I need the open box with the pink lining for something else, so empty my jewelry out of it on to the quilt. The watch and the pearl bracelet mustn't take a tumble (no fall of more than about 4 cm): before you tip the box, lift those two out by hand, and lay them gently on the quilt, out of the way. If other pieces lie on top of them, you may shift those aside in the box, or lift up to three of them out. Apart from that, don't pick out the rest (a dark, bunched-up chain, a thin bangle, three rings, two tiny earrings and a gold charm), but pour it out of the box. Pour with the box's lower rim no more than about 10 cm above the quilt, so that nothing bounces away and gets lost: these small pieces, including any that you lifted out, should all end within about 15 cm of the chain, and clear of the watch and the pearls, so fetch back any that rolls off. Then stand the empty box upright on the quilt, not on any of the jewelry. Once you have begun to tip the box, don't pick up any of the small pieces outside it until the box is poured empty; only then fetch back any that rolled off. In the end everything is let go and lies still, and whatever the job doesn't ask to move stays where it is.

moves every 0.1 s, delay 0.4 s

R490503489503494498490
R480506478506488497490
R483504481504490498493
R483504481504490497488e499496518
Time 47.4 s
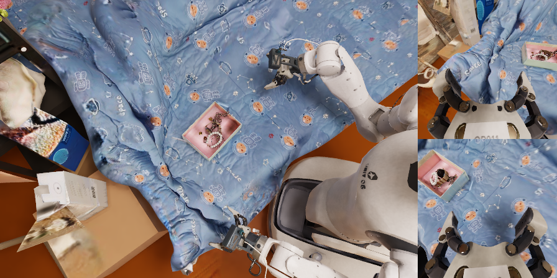C575 R547773391420559508508497600126e651767338 L500764251415527544546501589126e625753189

R479506477506487496489e496495523
R483505481505489497493
R483505482505489497488
R478506478506487497489
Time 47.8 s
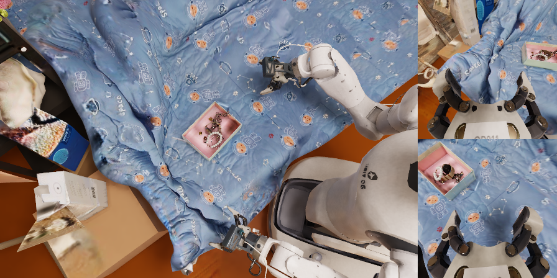C575 R541775384421562502495492600115e649767341 L500764251415527544546501589126e625753189

R483504482504490498493
R483504482504490497488e492492521
R479506478506487496489e487489525
R483505482505490497493
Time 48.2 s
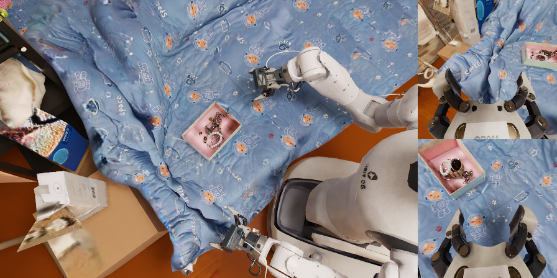C575 R535777377424565494481486597103e647765346 L500764251415527544546501589126e625753189

R482504481505490498488
R479505478506487497489
R483504482505490497493e485488519
R482504482505490497488e484486521
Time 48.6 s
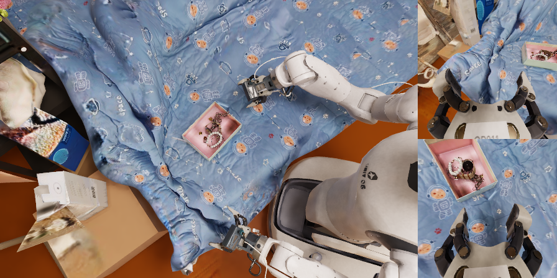C575 R527779368429569487464480591087e642762354 L500764251415527544546501589126e625753189

R480506479507487496488
R483504482504490498493
R482503482504490498488
R479506478506487496489e472482511
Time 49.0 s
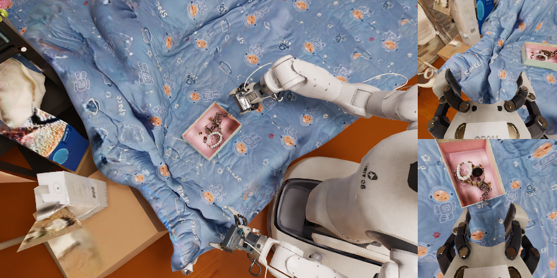C575 R520780360433572481451476584076e636760358 L500764251415527544546501589126e625753189

R483503481505490497493e478482514
R483504485506490497488
R479506479506487497489
R482503481504490498493
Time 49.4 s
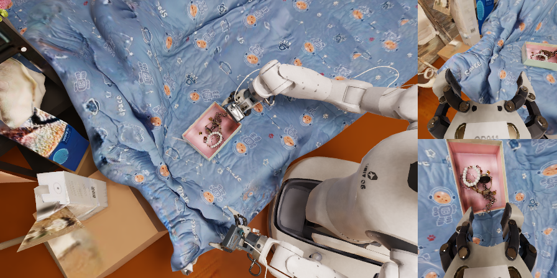C575 R513783351441577476435473571058e626755361 L500764251415527544546501589126e625753189

R484503484504491497488e476480505
R483505483505490497489e474476506
R483504486506490498493
R490502492504495499500
